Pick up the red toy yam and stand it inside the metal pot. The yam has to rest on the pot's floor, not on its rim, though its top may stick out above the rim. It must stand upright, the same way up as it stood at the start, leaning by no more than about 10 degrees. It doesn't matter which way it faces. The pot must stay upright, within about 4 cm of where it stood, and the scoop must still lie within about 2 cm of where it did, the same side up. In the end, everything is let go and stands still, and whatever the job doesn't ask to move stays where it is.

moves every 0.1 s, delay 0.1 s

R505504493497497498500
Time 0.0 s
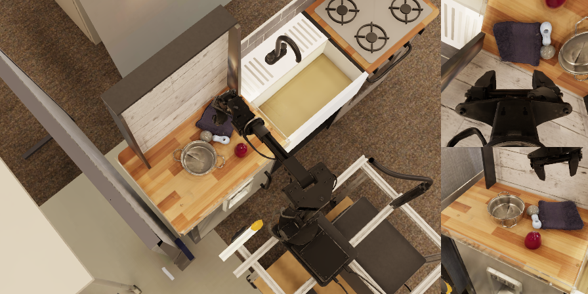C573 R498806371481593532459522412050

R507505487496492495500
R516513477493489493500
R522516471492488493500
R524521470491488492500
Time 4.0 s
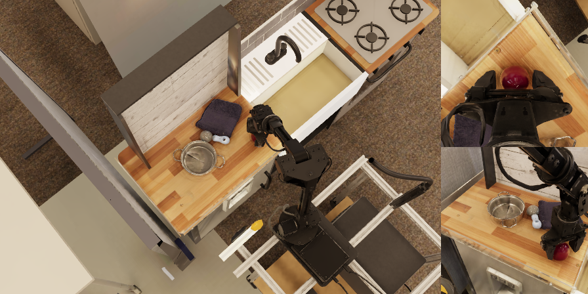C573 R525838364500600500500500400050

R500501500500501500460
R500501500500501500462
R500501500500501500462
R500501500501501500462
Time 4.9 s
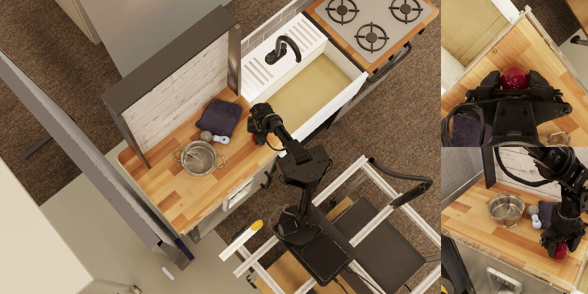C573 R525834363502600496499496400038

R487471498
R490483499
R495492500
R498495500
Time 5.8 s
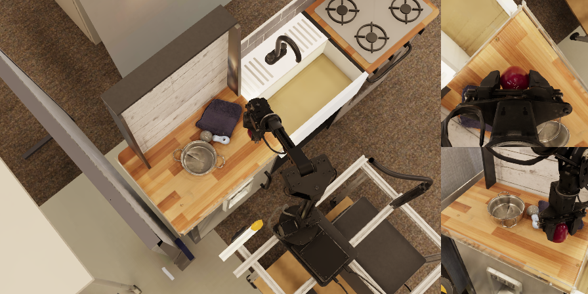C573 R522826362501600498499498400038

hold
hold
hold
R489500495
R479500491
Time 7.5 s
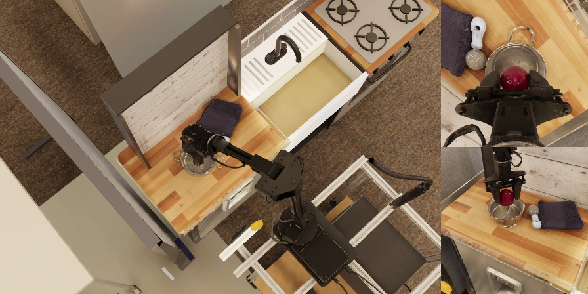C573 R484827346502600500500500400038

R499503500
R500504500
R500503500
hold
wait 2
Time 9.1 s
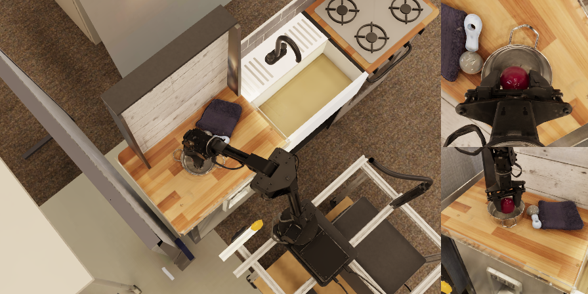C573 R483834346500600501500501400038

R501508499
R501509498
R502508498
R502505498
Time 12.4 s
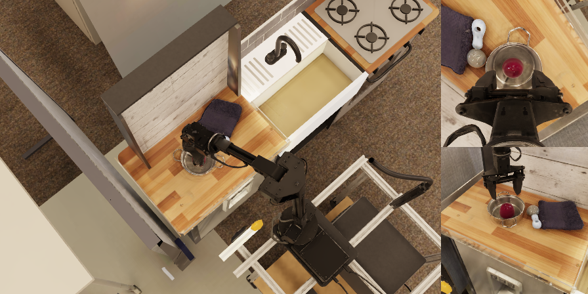C573 R484823346502600498499498400049

hold
hold
hold
hold
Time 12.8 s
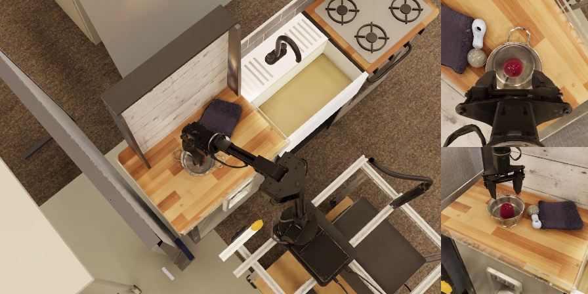C573 R484823346502600499499499400049

hold
hold
hold
hold
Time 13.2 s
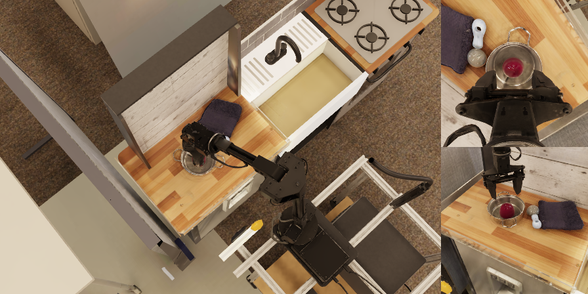C573 R484823346502600499499499400049

hold
hold
hold
hold
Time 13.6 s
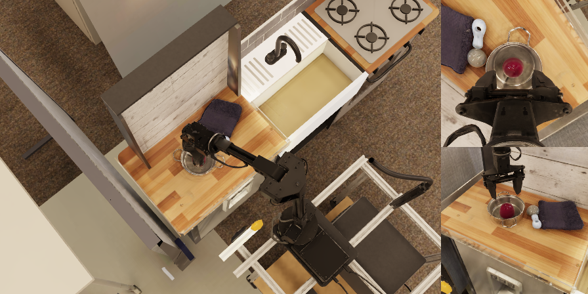C573 R484823346502600499499499400049

done
